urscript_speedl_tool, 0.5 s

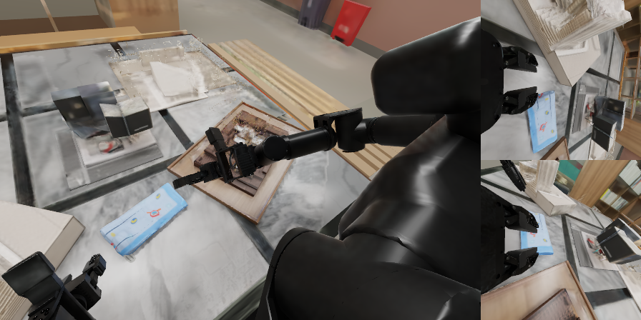R -119 619 403, -77 64 3, 51 59 63, 39. L -320 626 128, -45 71 54, 72 -6 69, 39. Camera 732, 10 75 65, 99 -13 0

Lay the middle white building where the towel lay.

speedl(in_tool([0.000, 0.000, 0.000, 0.00, 0.00, 0.00]), a=5) # right
rq_move(132) # right
speedl(in_tool([-0.028, 0.005, -0.119, -0.44, 0.04, 0.61]), a=5) # left
rq_move(131) # left
